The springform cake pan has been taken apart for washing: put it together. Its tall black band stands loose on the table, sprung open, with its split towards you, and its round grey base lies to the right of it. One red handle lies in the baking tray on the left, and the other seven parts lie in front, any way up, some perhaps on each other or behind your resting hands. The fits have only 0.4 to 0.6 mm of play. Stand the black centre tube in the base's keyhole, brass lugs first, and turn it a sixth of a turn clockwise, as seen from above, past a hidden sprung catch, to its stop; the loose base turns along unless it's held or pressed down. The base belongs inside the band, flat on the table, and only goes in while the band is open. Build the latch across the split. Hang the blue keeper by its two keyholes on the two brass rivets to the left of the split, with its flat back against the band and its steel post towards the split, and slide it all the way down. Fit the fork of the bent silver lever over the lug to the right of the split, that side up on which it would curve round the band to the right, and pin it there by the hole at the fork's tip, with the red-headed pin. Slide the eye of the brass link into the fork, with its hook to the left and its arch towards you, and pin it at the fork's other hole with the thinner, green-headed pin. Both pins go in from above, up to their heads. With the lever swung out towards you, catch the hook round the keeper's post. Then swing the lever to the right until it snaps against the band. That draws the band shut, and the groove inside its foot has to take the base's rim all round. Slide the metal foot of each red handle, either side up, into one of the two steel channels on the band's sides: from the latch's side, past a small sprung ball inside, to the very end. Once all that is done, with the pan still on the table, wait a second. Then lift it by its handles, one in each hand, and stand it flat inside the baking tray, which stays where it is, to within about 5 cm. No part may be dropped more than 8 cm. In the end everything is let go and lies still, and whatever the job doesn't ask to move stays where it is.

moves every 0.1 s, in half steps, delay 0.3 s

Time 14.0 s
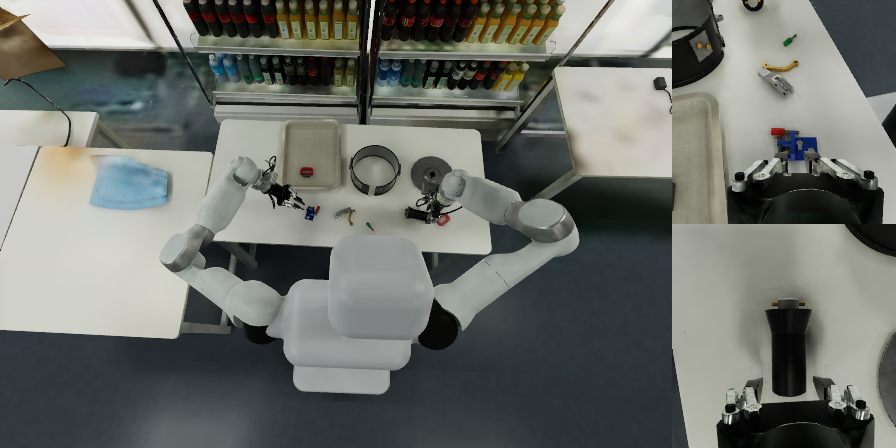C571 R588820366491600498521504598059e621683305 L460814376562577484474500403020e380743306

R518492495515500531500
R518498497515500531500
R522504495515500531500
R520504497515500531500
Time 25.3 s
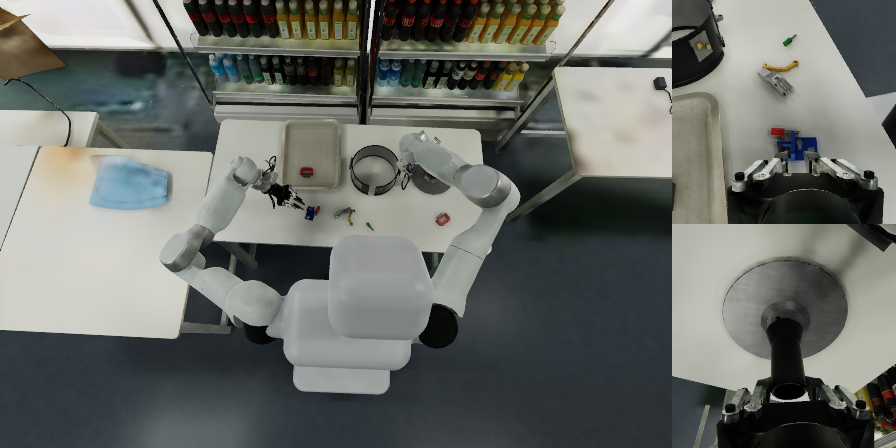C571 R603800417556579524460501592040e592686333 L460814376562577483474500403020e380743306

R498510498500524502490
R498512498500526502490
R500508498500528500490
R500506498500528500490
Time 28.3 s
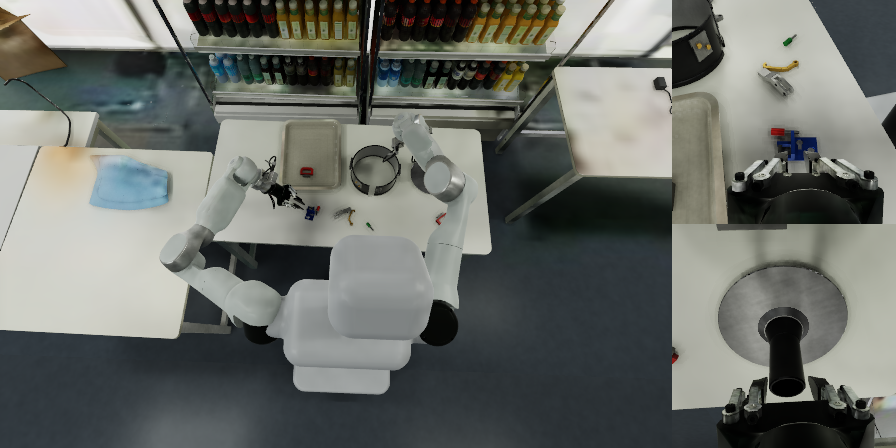C571 R603803416560580495509499600050e574698343 L460814376562577483474500403020e380743306

R496500498498460500500
R498500498500460500500
R498500498500460500500
R498500496498462500500
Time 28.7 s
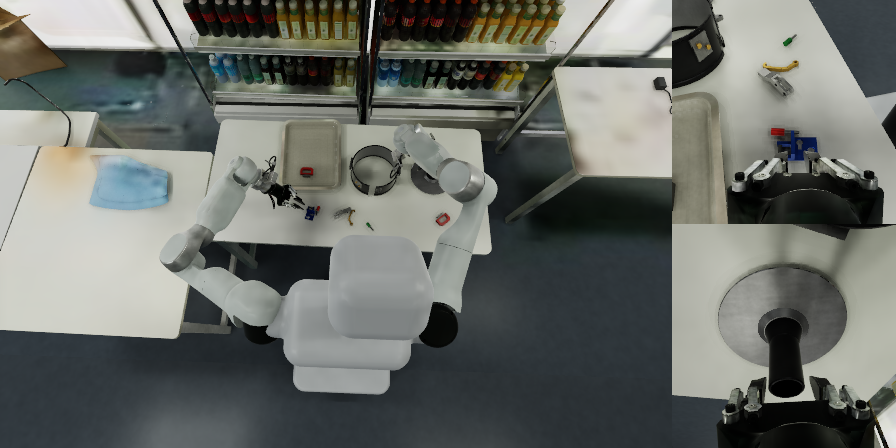C571 R602803417559580512481500598051e582690338 L460814376562577483474500403020e380743306

R498500498500462500500
R500500498500460500500
R500500496498462500500e523468473
R500498498500462500500e521470475
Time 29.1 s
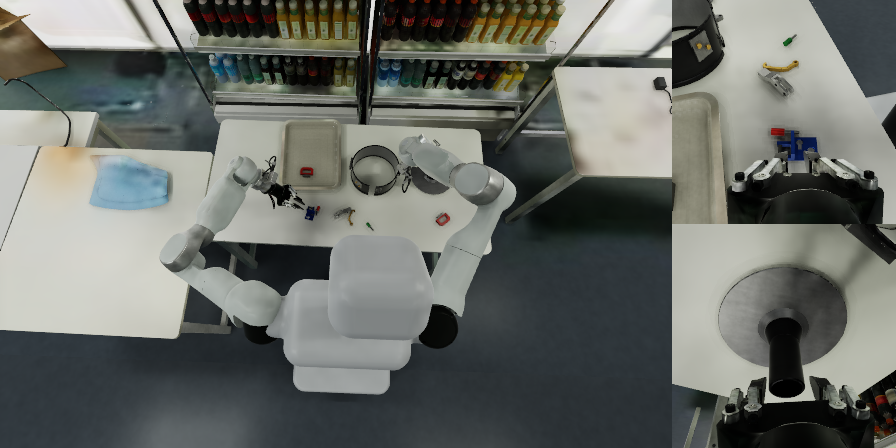C571 R602803418553580529453500588051e589683333 L460814376562577483474500403020e380743306

R500496500500460500500
R502500494500462500500
R502500496500462500500
R500502496500462500500
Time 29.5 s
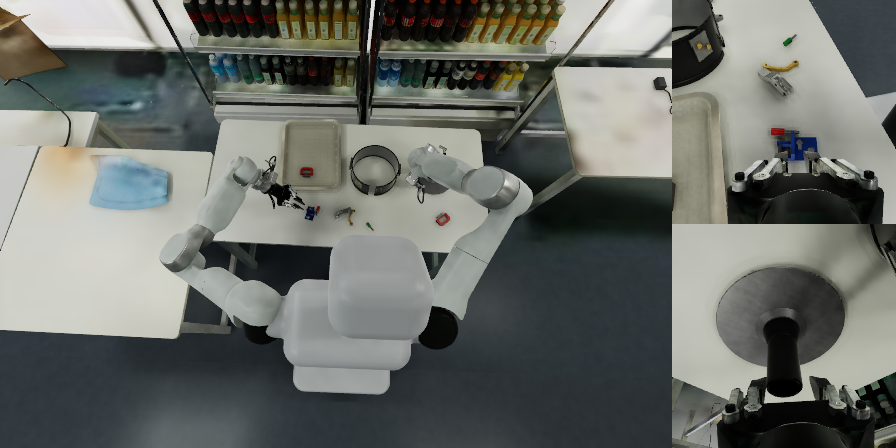C571 R601803418543580543430499571051e594677328 L460814376562577483474500403020e380743306

R502498498500464498500
R500500498500462498500
R502498500500462500500
R504500498500462500500
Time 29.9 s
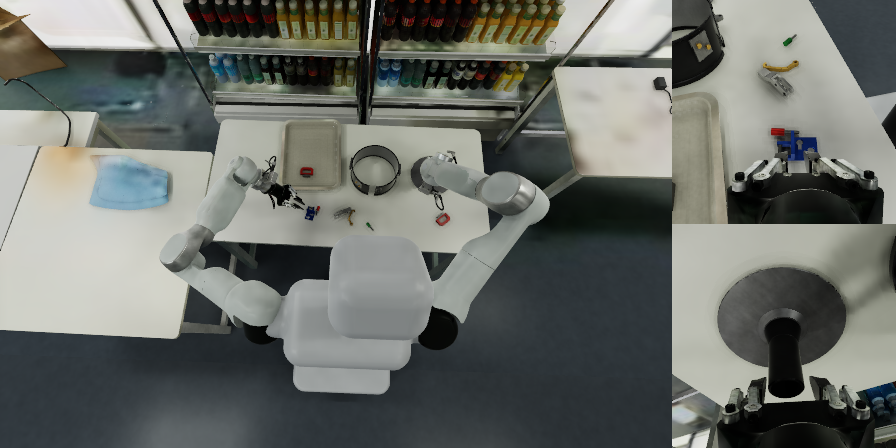C571 R600803418529580553413499549051e600674322 L460814376562577483474500403020e380743306

R504498500500468500500
R504500498500472500500
R506496502500484500460
R508498502500498498460
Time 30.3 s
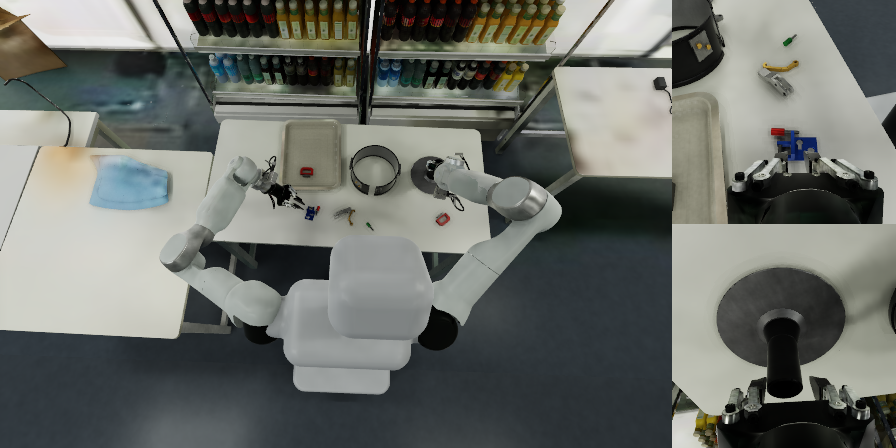C571 R599803418513580559402500522051e604672318 L460814376562577483474500403020e380743306

R500496506502500500460
R500496504502500500461
R500496504502500500461
R500496504500500500461
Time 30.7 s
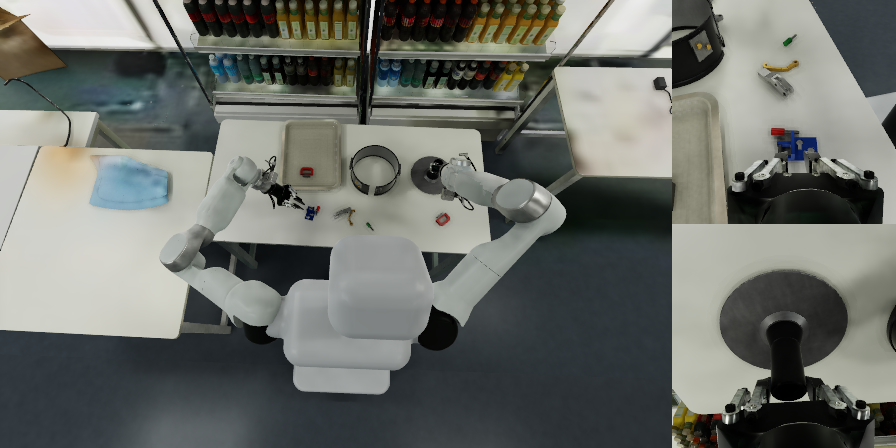C571 R600803418508580559401500513040e606672316 L460814376562577483474500403020e380743306

R500496504
R500496506
R498496506
R498496506
R498496506
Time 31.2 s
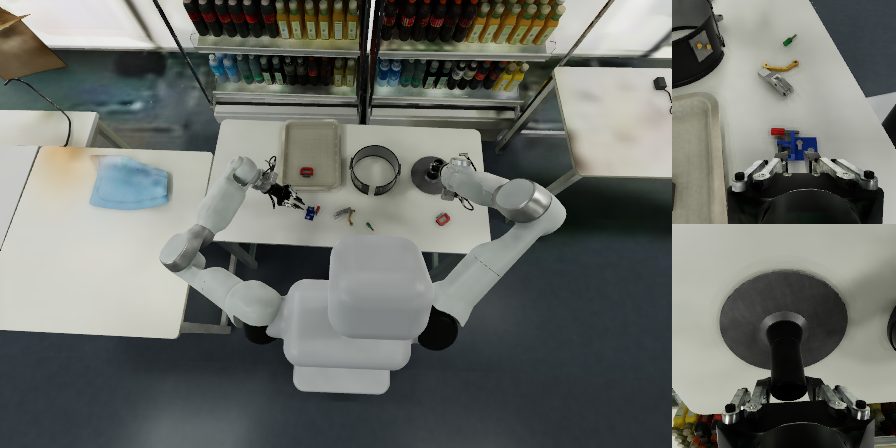C571 R600803418508580559401500513040e606672316 L460814376562577483474500403020e380743306

R498496506
R498496506
R498496504
R500498504
R500498502
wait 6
R498504498
R498510494500502498490
R498516490500504498490
R497518488498510498490
R497522484496514500490
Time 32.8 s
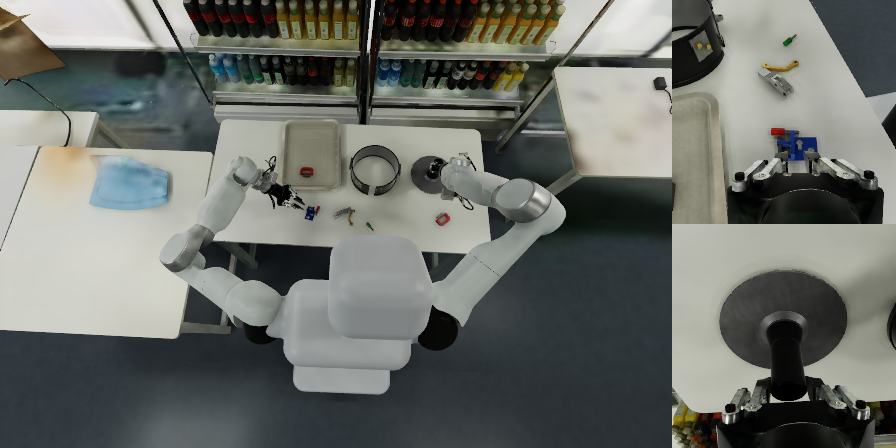C571 R600803418508580560401500514040e605672317 L460814376562577483474500403020e380743306

R495522484496508500490
R497522484496518500490
R499520482494532500490
R497520482494538500490
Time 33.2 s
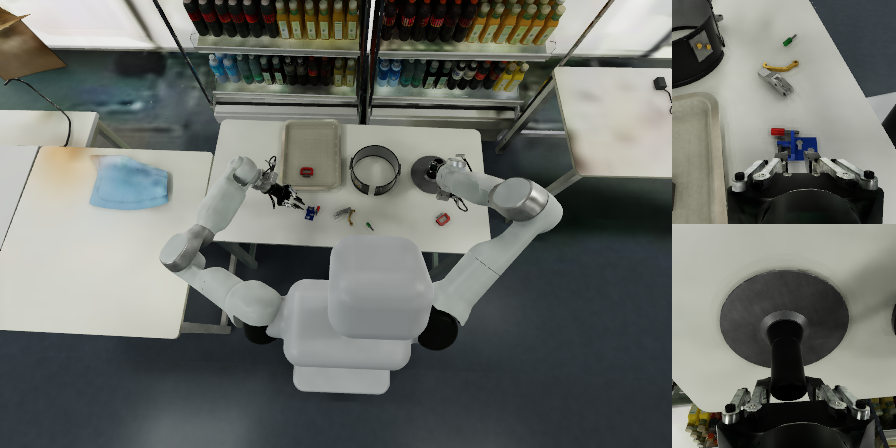C571 R600803419513579560402501520040e604673318 L460814376562577483474500403020e380743306

R497520482494538502490
R499520484494536502490
R499520484494536500490
R499520484496538500490
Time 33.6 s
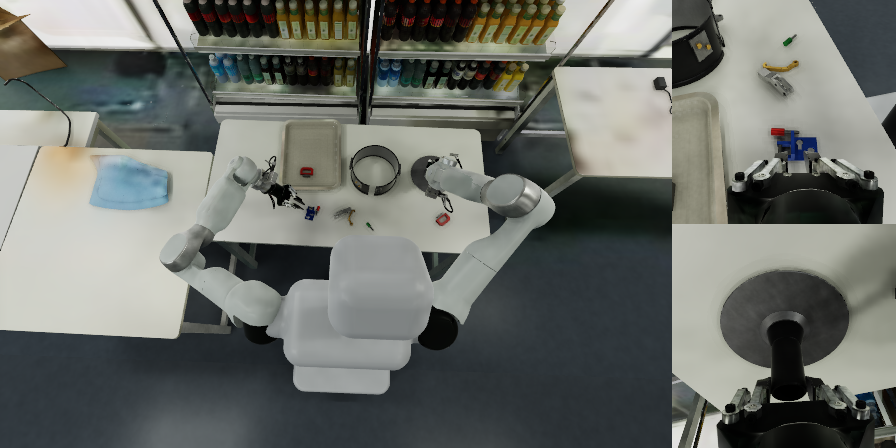C571 R600803418526579556410500543040e601674321 L460814376562577483474500403020e380743306

R499520484496538500490
R499520482494538502490
R499520484494538502490
R499520484496538500490
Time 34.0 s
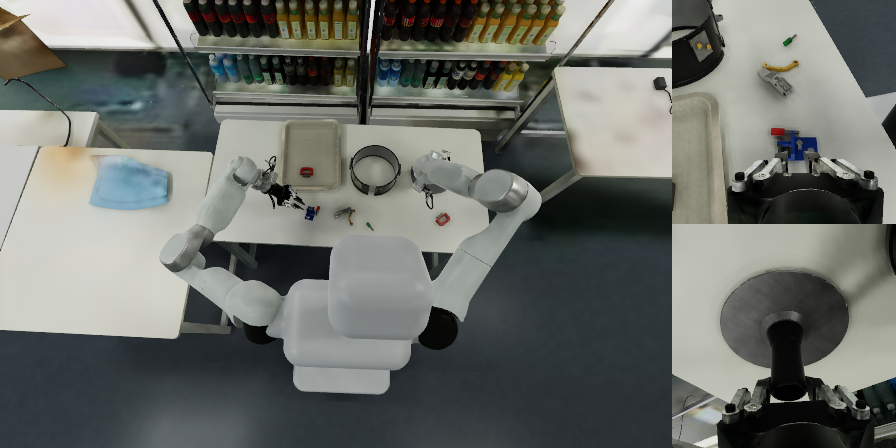C571 R601803418540579547425500566040e596677326 L460814376562577483474500403020e380743306

R499520484496538500490
R499520484494538502490
R501520484494538502490
R499520484496538502490
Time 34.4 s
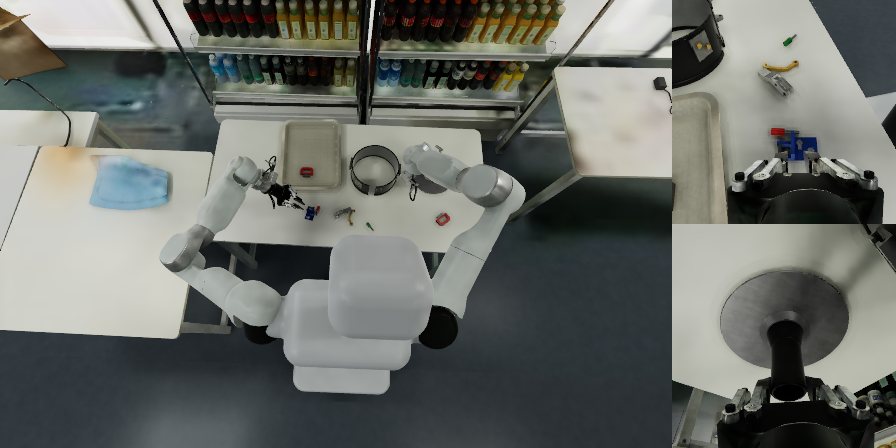C571 R601803417551579534446499584040e591681332 L460814376562577483474500403020e380743306

R499520482496540502490
R499520484496534502490
R499520484494530502490
R497520486494518502490
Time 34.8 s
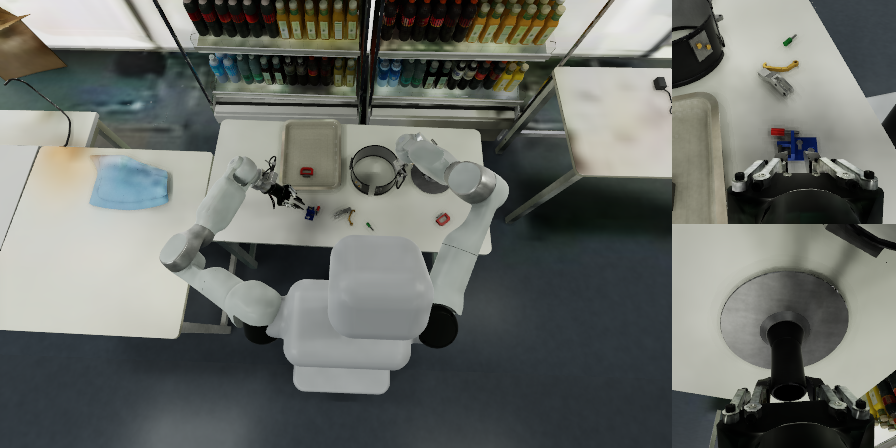C571 R602803416558579519471499596040e585686336 L460814376562577483474500403020e380743306

R495520486496506502490
R495520486
R493520486
R493520486
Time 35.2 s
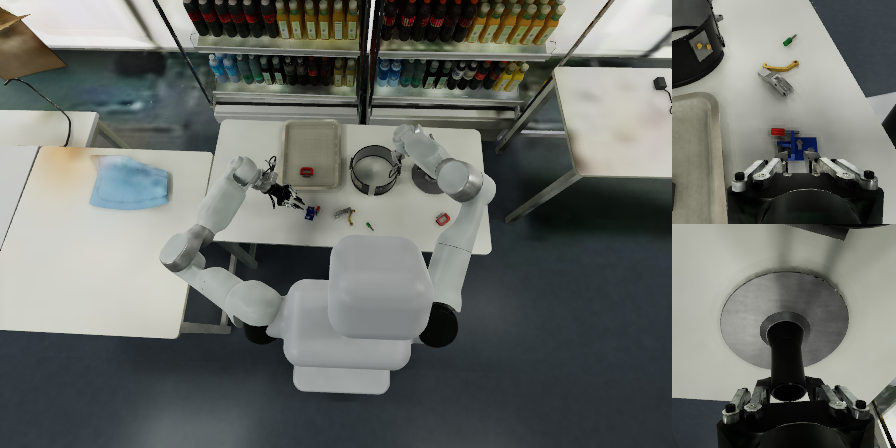C571 R602803416560579508487499599040e580691339 L460814376562577483474500403020e380743306

R495520486
R495520486
R495520486
R495494488
R495470488
R498436494
R506410508502500498490
R508402508
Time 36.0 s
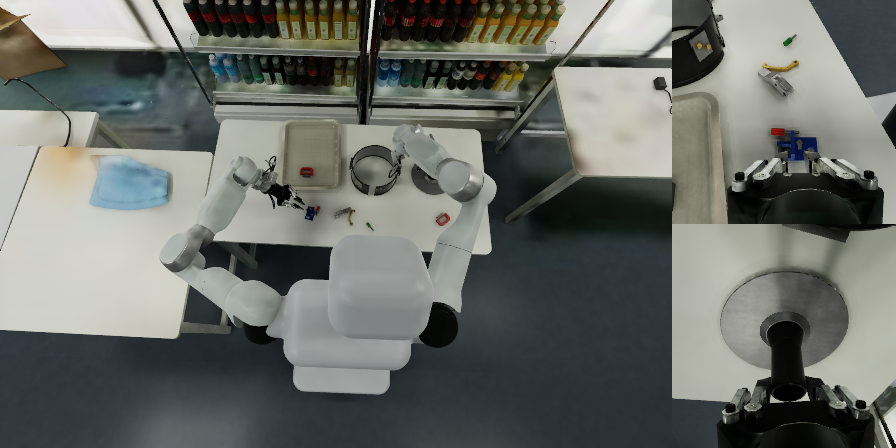C571 R601803415559580507487500599040e581689339 L460814376562577483474500403020e380743306

R508404506
R492410506504496498490
R478414509504492498490
R452448504500484498490e475452485
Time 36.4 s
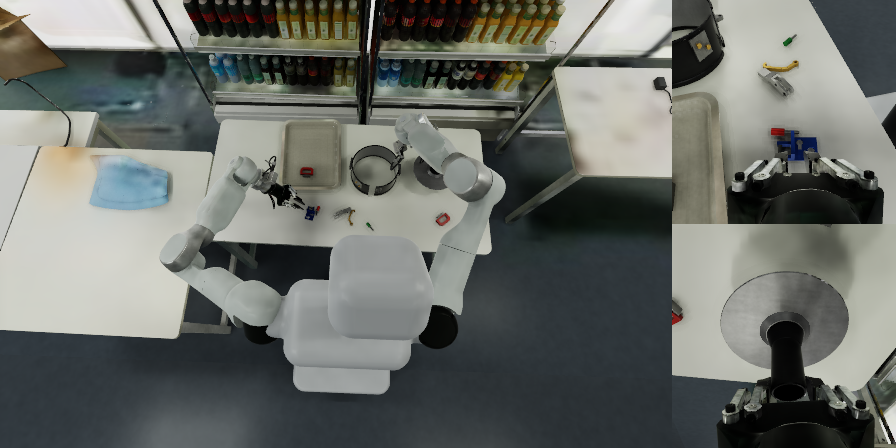C571 R601787415559580507487501599040e581680335 L460814376562577483474500403020e380743306

R434476507500478500490e470464491
R444496500498480500490
R448500500500482498490
R434500505500480498490
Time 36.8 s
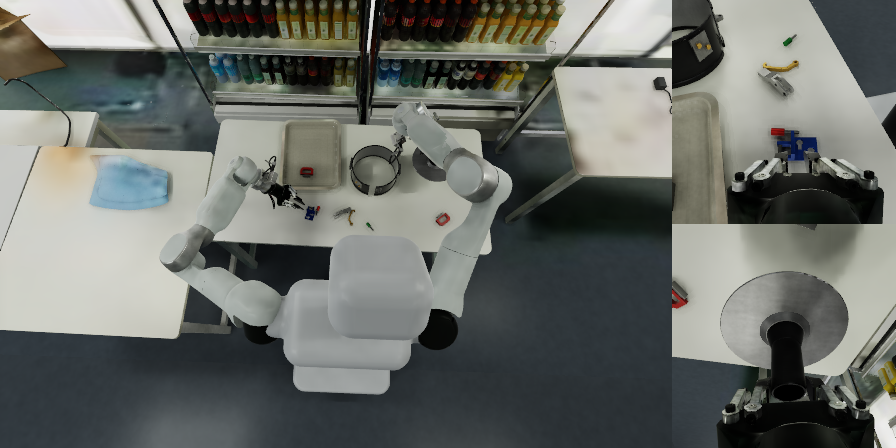C571 R594773416559580513480499598040e579671332 L460814376562577483474500403020e380743306

R438502505500482500490
R440500505500480500490
R436500505500478500490
R438500503500482500490
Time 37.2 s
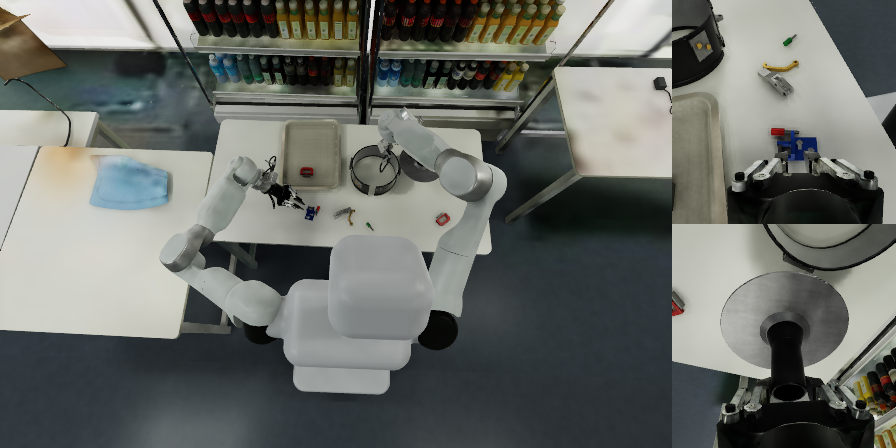C571 R582774417557580520467500594040e574668331 L460814376562577483474500403020e380743306

R440500503500482500490e496504504
R436502505500478500490e498508506
R440506501498482502490
R440506501498482500490
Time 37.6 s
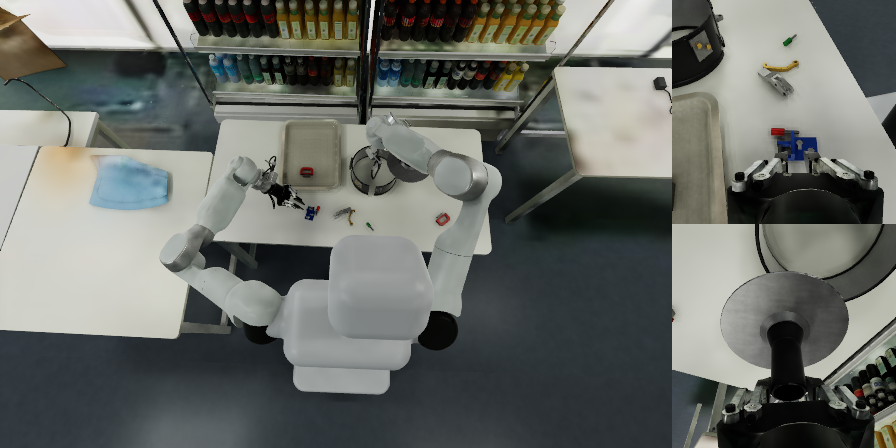C571 R570774417554580527455500589040e571666332 L460814376562577483474500403020e380743306

R434504505500478498490
R440504505500480500490e496512508
R448504502500484500490e504518510
R452506500498486500490
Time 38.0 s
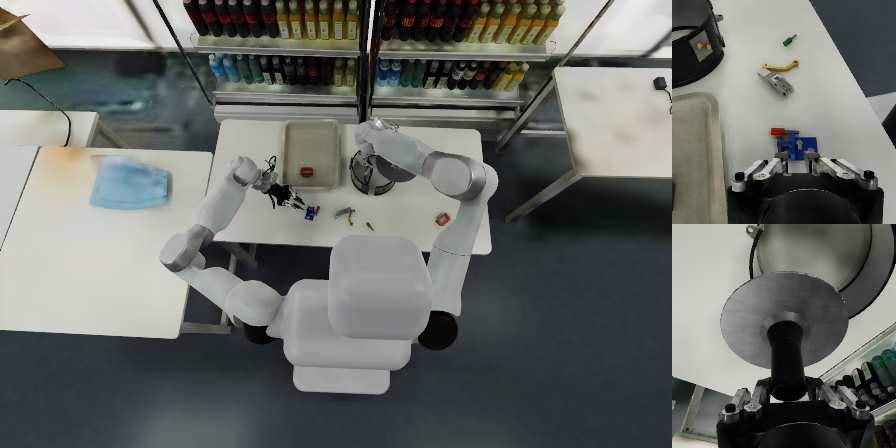C571 R558775418549580534444500583040e570667332 L460814376562577483474500403020e380743306

R452506500498486500490
R462502502500488500490
R478500503500492500490e508514506
R482500501500494500490e512518507
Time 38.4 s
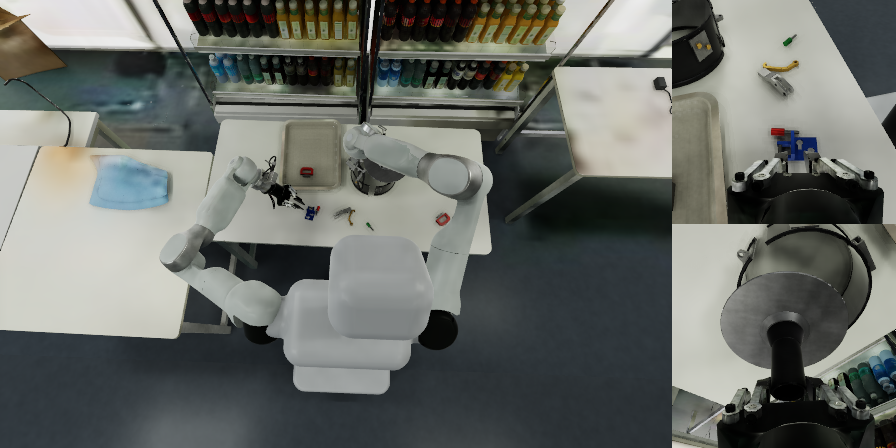C571 R547776418545580539434500576040e569669334 L460814376562577483474500403020e380743306

R482502501500496500490
R482502501500494500490
R484500501
R484500503500494500490
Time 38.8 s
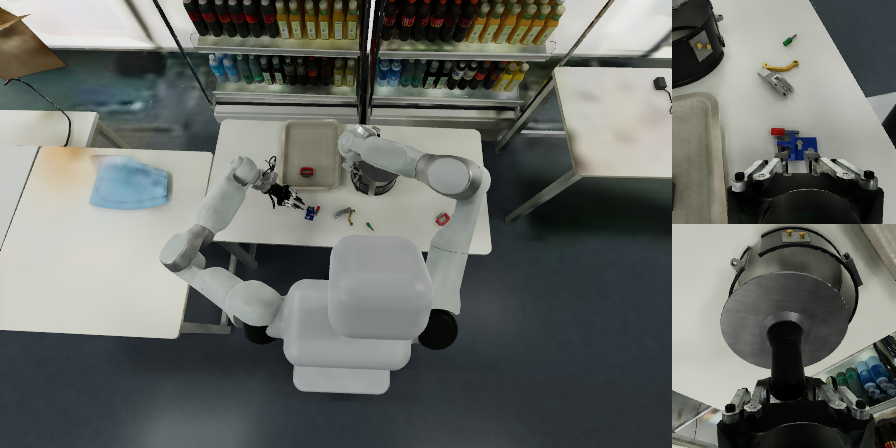C571 R542776419543580541430500572040e569671335 L460814376562577483474500403020e380743306

R484500503500494500490e508514506
R486500503e510518508
R492504498
hold
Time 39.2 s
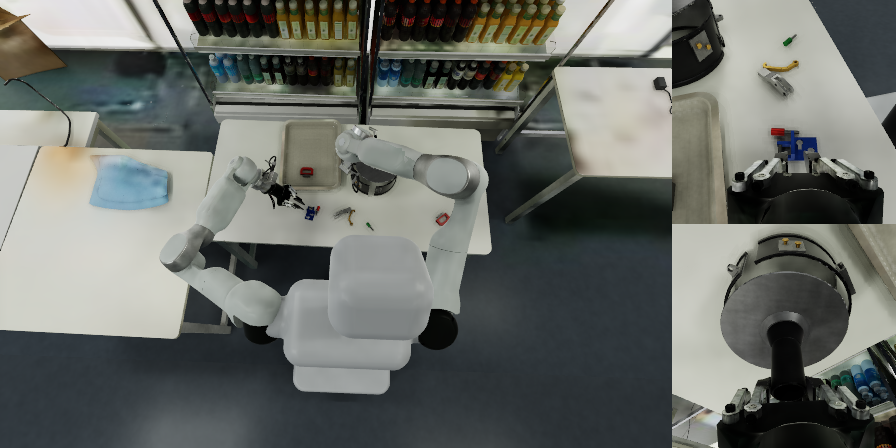C571 R539776419542580543428500569040e568671335 L460814376562577483474500403020e380743306

R502498504
R502498502
hold
hold
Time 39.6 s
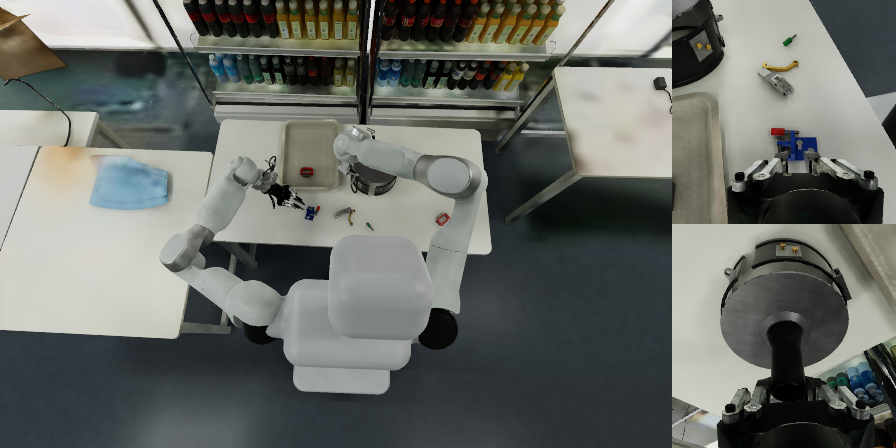C571 R537777419541580543427500569040e569673336 L460814376562577483474500403020e380743306

R502512502
R502522502502500498490
R502520500
R500518500
R500516500
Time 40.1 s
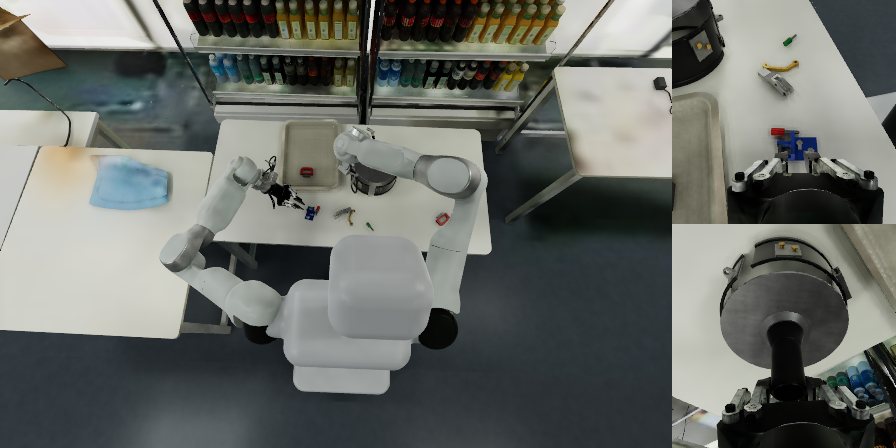C571 R537778419541580543427500569040e569674336 L460814376562577483474500403020e380743306

R502518500e506520508
R502516502e510522508
R500518498
R498516500
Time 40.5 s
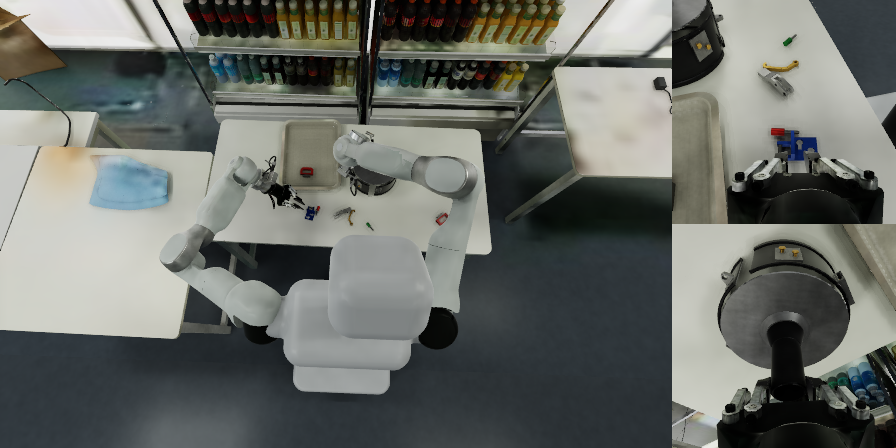C571 R537781419542579544427500569040e568676337 L460814376562577483474500403020e380743306

R500510502
R500504502
hold
hold
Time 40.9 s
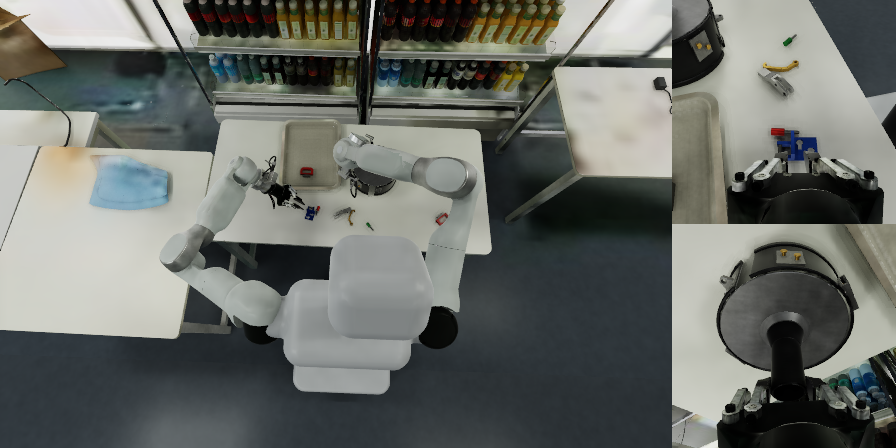C571 R537784419542580544427500569040e569679339 L460814376562577483474500403020e380743306

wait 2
R500524502
R500546502
R502558500
R502552498
R502544498
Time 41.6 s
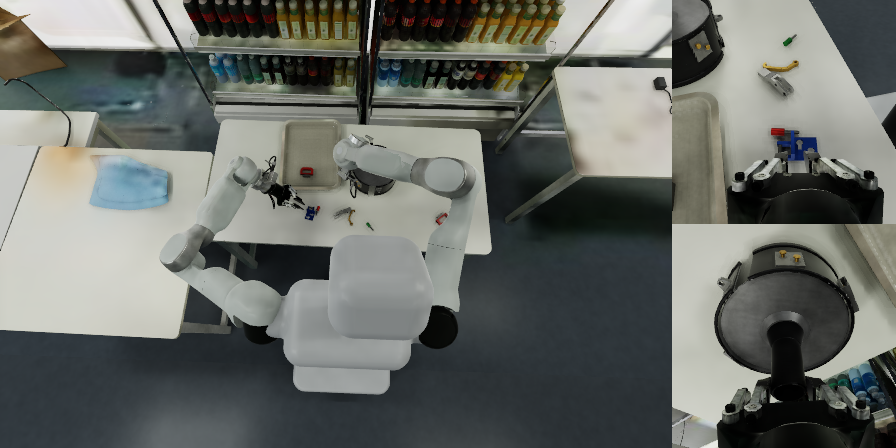C571 R537787419542579544427500569040e569681339 L460814376562577483474500403020e380743306

R500528498e510534508
R500522500e512534507
R500522498
R502522498
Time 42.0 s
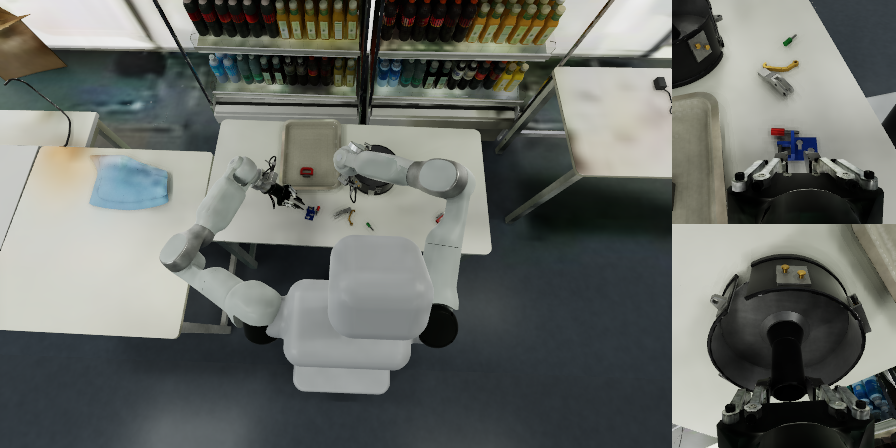C571 R537797419542579544427500568040e568687341 L460814376562577483474500403020e380743306

R500514500
R500514500
R500514500e508522504
R500516498e510526504
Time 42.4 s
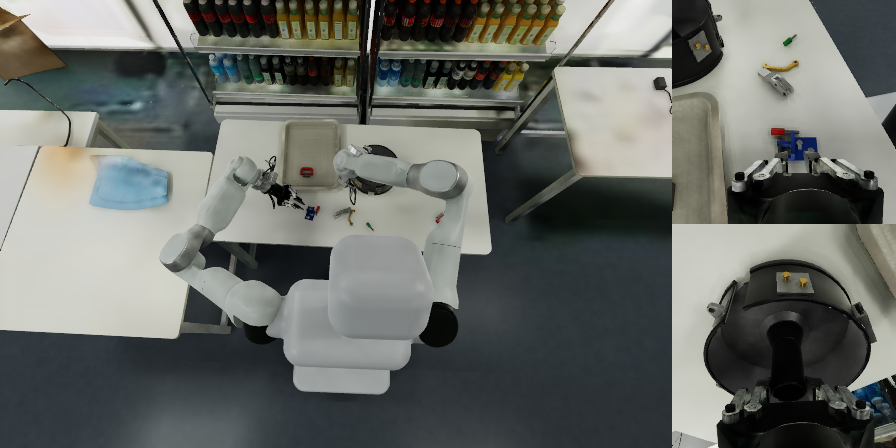C571 R537801419542580544427500569040e569692343 L460814376562577483474500403020e380743306

R500516496
R500508498
hold
hold
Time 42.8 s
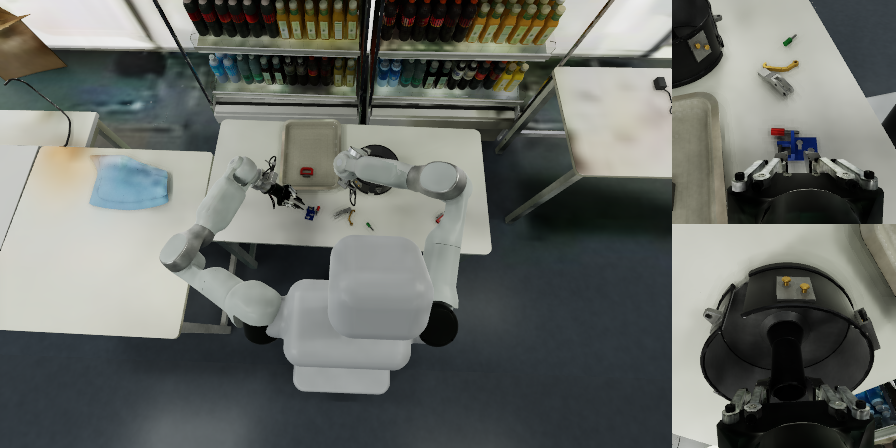C571 R537803420542579544427500568040e570695343 L460814376562577483474500403020e380743306

R500502496
R500502496
R500502496
R500502496
R500502496
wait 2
R500502498500500500518
R500502498500500500518
R500502498500500500515
R500502500500500500505
hold
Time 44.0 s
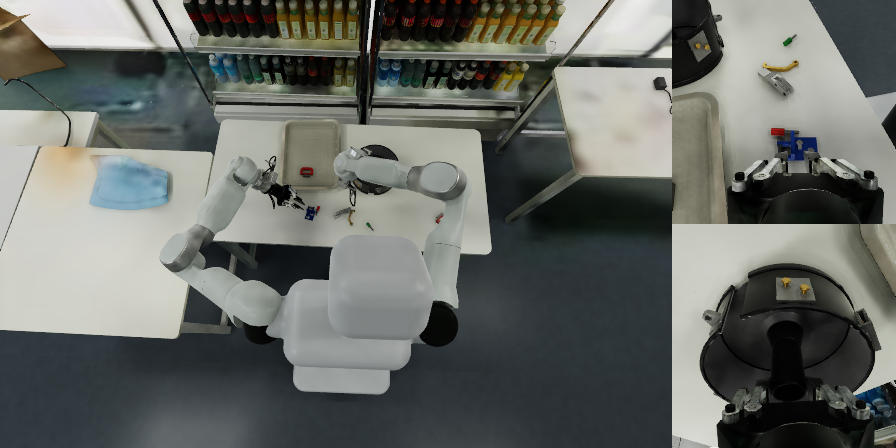C571 R537804419542579544427500569046e570696343 L460814376562577483474500403020e380743306

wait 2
R496478496
R492454490
R487440485498504508500
R489444478497510518500
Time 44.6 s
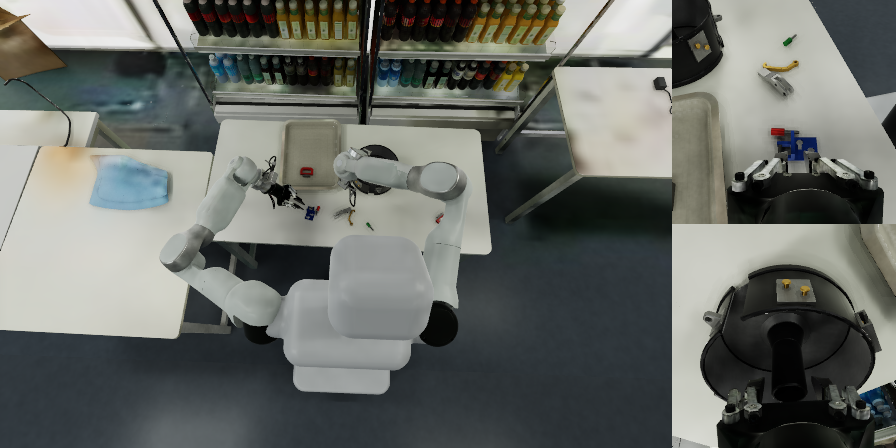C571 R537803419542579544427500569056e570695343 L460814376562577483474500403020e380743306

R497458476497516526500
R501472476497518530500
R503486476497518532500
R503488478495520532500
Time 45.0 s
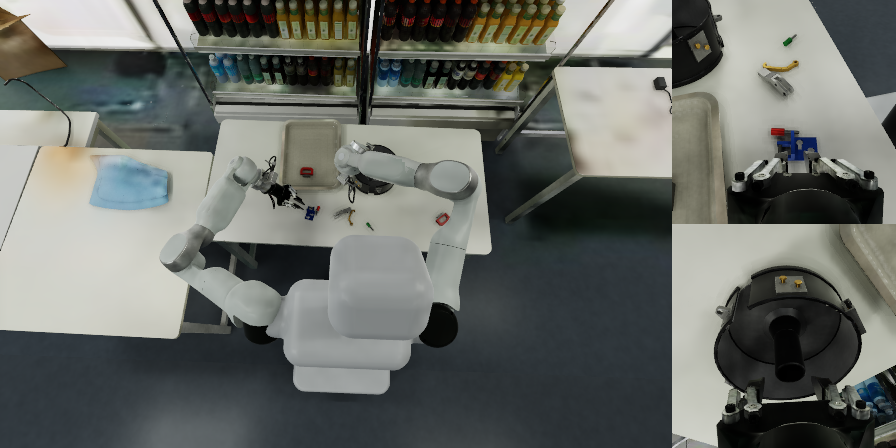C571 R536794416537583541431495573056e576690340 L460814376562577483474500403020e380743306

R501490476496520534500
R501490478496520534500e561502469
R503494476495518532500e559504467
R507490480497518530500
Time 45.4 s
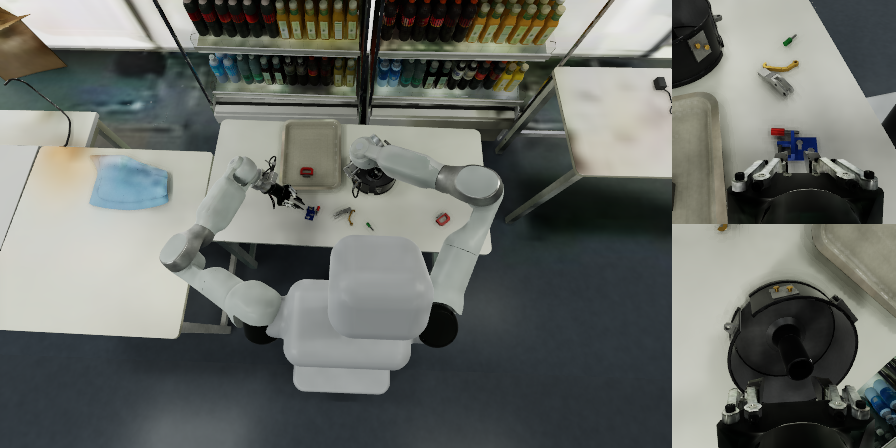C571 R537790411523591534445483582056e589690335 L460814376562577483474500403020e380743306

R505494476495520532500
R503498476496520534500
R501500476495520532500
R503502476495520532500e552522458
